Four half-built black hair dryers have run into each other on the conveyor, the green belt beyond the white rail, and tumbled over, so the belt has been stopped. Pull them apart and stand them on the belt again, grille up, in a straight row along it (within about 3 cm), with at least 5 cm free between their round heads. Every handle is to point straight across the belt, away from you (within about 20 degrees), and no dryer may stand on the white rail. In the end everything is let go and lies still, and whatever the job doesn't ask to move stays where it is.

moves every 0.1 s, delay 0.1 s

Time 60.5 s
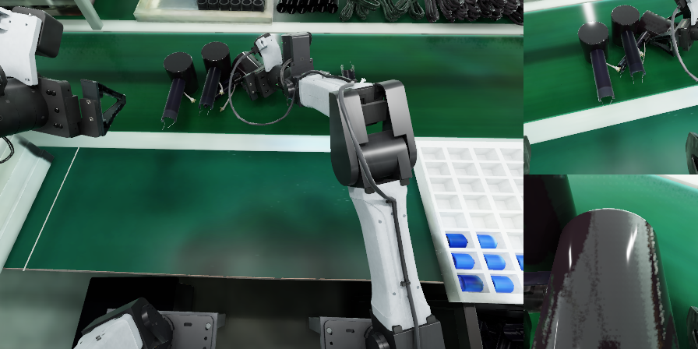C562 R490632398440547564574504567098 L435572321518561577597500477097

R499507498
R499508498
R498507498
R499505498
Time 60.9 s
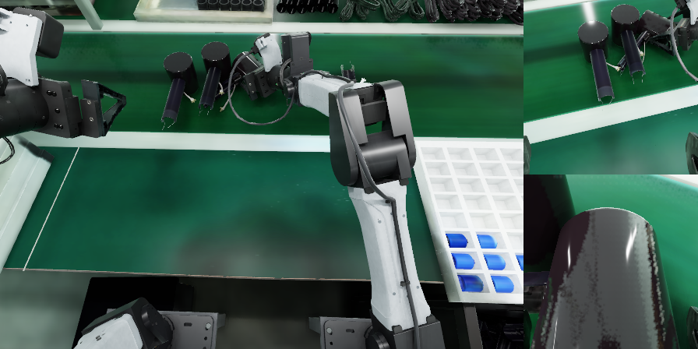C562 R490633397440549564575504566098 L435572321518562577597500477097

R499502499500500500480
R500500500500500500480
R501500500500500500484
R501500500500500500493
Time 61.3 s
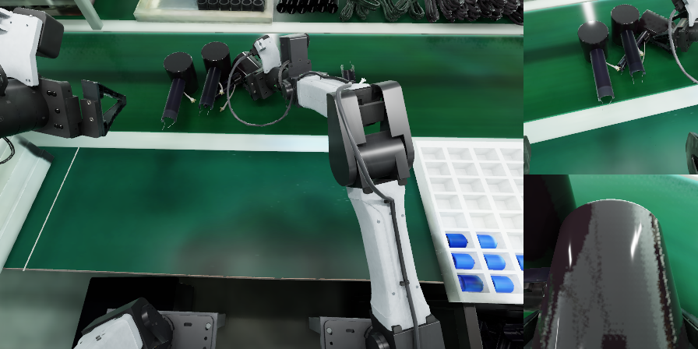C562 R490634397441549564575504566075 L435572321518562577597500477097

R500500500500500500491
R500499500500500500493
R500499500500500500460
R500499499500500500460
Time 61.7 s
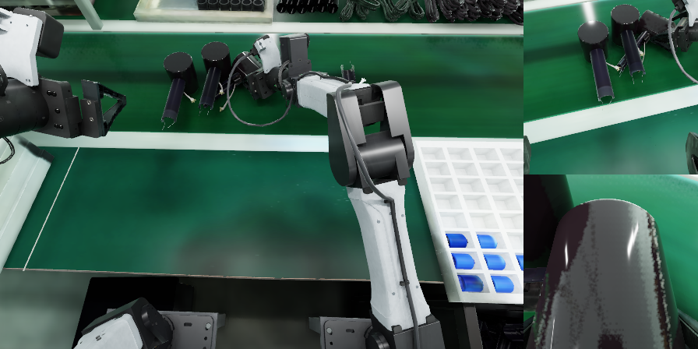C562 R490634397441549564575504566073 L435572321518562577597500477097

R509489504502501501460
R518479508503501501490
R524477509503501501490
R530474511504501501490
R538476512504501500490
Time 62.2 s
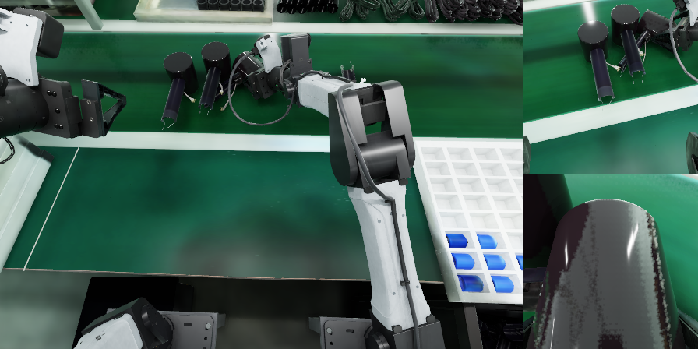C562 R492634398441550563575506566073 L435572321518562577597500477097

R541479512504501500490
R535480510504500500490
R529479508504499500490
R523479507504498499490
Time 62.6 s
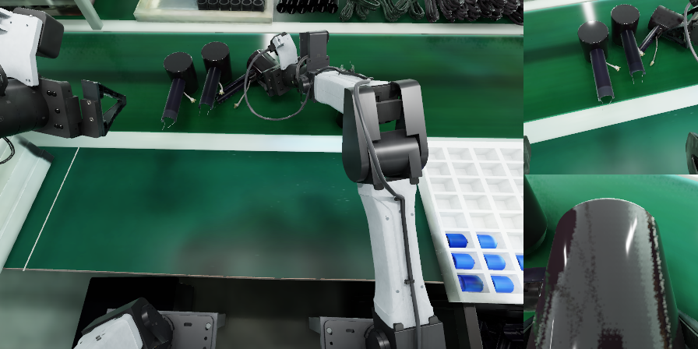C562 R502634400442550564576507564073 L435572321518562577597500477097

R520478506504498499490
R519478507505498500490
R518478507505498500490
R517478507505499500490
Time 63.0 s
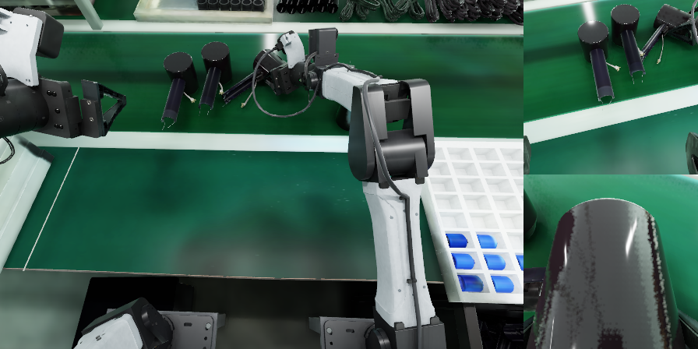C562 R507633400442552563576507565073 L435572321518562577597500477097

R516478507505498500490
R515478506505498501490
R513478506505498501490
R510479506505498501490
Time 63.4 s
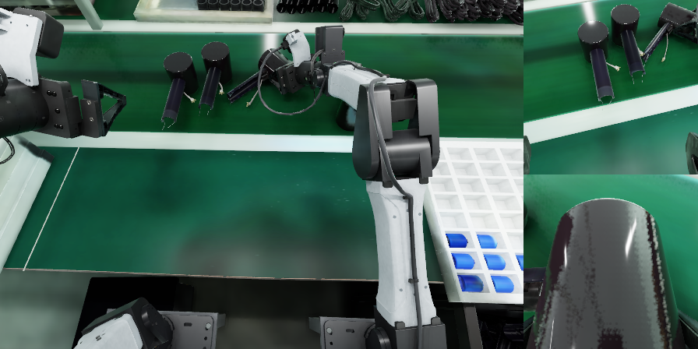C562 R510633400442553563576507564073 L435572321518562577597500477097

R506478506506498501490
R504479505506497501490
R503479505506497501490
R504479505506498501490
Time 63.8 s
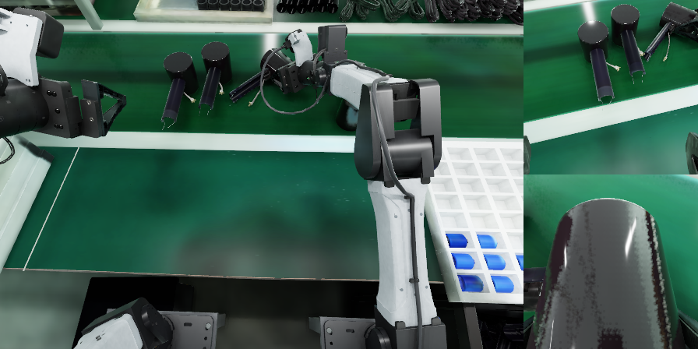C562 R511633401442553562576507565073 L435572321518562577597500477097

R504480505505498501490
R503483504504499501490
R501485503504499501490
R499489501
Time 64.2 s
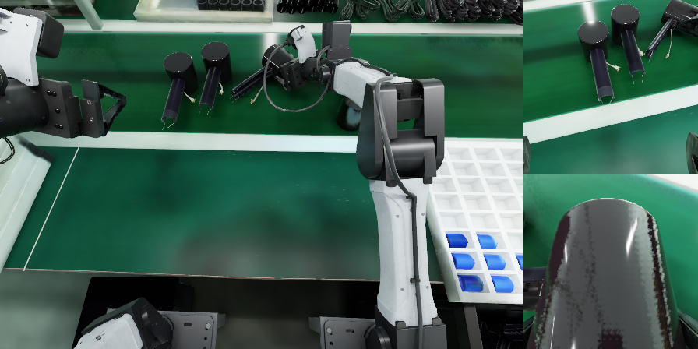C562 R512630402441550563575505566073 L435572321518562577597500477097

R498491500
R499493500
R499493500
R499493500
R499493500
R499493500
R499494500
R499495500
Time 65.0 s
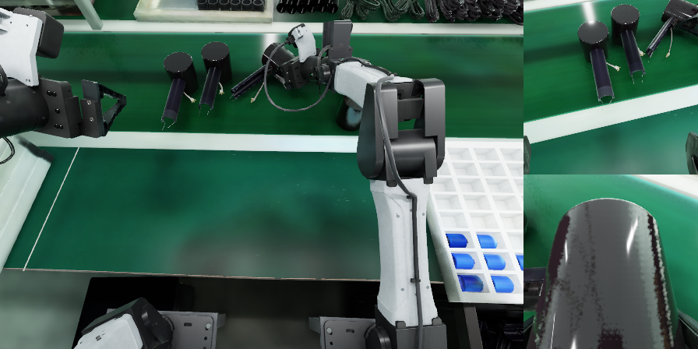C562 R512629402440549563575505566073 L435572321518562577597500477097

R499497500
hold
R499503499
R500503499
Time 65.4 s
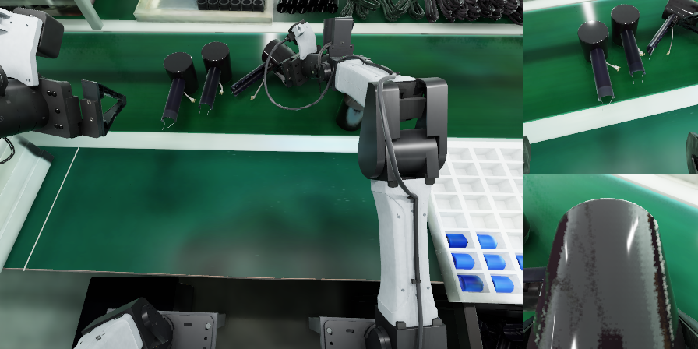C562 R512628402440549564575504566073 L435572321518562577597500477097

R500503499
R500503499
R500503499
R500503499
R500503499
R501503499
R501495500496502501490
R500486501494503503490
R500479504490506506490
R500468511491508509490
R500468513489510511490
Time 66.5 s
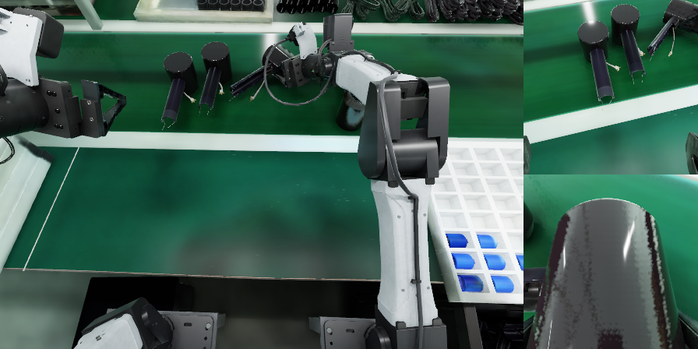C562 R512625401441554560577515562073 L435572321518562577597500477097

R500480510486512513490
R499495505482513513490
R499510500478513513490
R499519498477513513490
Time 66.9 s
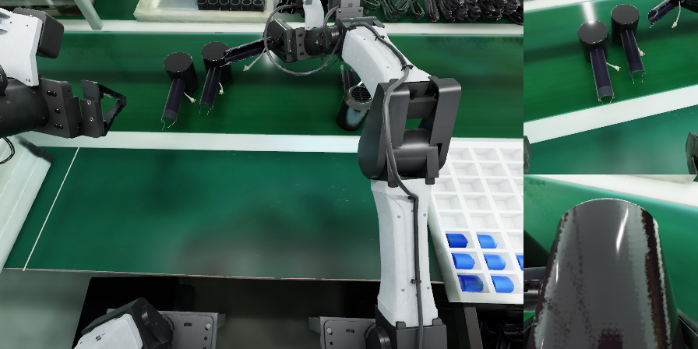C562 R512612402441555559580533550073 L435572321518562577597500477097

R499524497477514513490
R498526494476514513490
R498525492476515512490
R496524490477515512490
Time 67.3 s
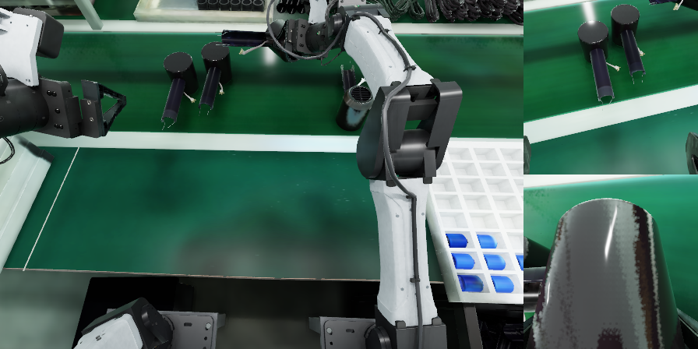C562 R512612399441560554580552530073 L435572321518562577597500477097

R495521488477515511490
R493520483476515511490
R492513481476515511490
R491505479478515510490
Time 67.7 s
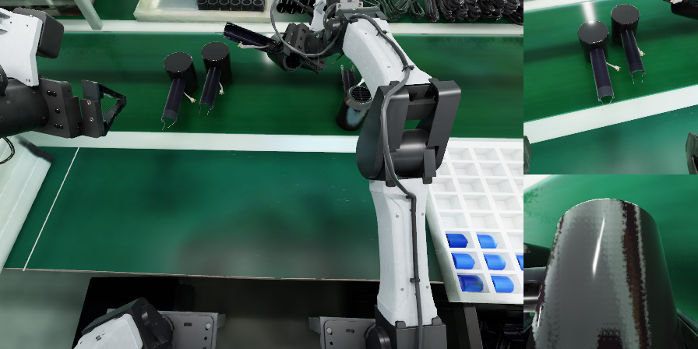C562 R512618394442566548577564504073 L435572321518562577597500477097

R492497479480515510490
R492494479480516509490
R492496478480516509490
R493501478479517508490
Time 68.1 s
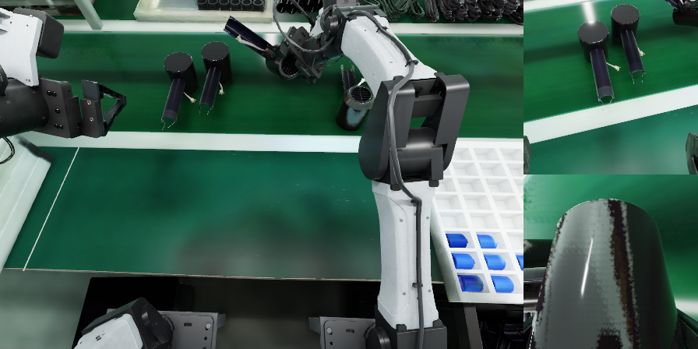C562 R510616388443570543569570479073 L435572321518562577597500477097

R493505477478517508490
R493506477478517508490
R493505477478517507490
R493503477478517507490
